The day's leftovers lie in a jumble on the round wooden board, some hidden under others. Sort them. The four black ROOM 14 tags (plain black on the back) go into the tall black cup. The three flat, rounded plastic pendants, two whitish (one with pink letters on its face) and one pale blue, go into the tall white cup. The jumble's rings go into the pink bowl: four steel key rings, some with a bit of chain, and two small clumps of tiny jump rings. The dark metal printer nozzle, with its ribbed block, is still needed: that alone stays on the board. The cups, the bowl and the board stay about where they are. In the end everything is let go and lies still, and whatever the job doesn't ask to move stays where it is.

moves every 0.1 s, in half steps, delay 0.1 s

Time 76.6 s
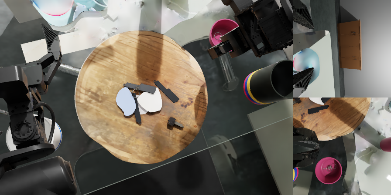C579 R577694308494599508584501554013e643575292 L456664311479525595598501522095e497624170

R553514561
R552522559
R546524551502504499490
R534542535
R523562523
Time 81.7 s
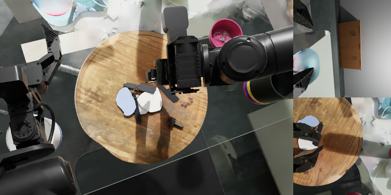C579 R537698287499599511600500510029e618600289 L456664311479525595598501522095e497624170

R464502476500504500505
R468504481500506500505
R468502478
R477502484500504500500
R481502489
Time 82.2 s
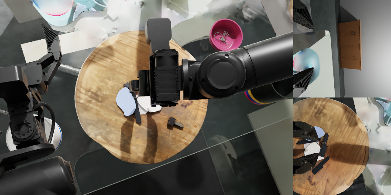C579 R529699281499599510600500506033e610604286 L456664311479525595598501522095e497624170

R483500490e477494508
R484500491500502500500e478490510
R484498494501502502500
R483500492
R488502493
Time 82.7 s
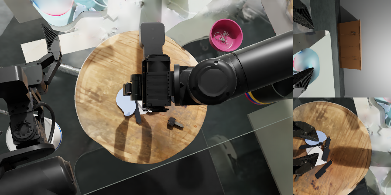C579 R526699279500599510600500504033e605603287 L456664311479525595598501522095e497624170

R492502496
Re492494506
Re492494506
hold
R496498501
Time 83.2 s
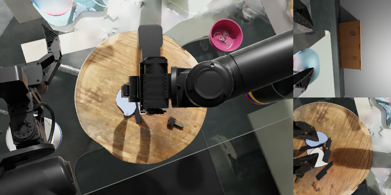C579 R525699278500599510600500504033e604603287 L456664311479525595598501522095e497624170

hold
hold
hold
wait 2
R491502487497498495510
R483504475493494493510
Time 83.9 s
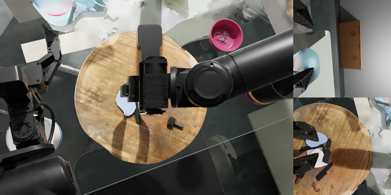C579 R524699277500600510600500504034e603603287 L456664311479525595598501522095e497624170

R483502482494494494507
R486502490497496495518
R488504489497496495516
R487504485495496496512e469490504
R489502488497496495505e471488507
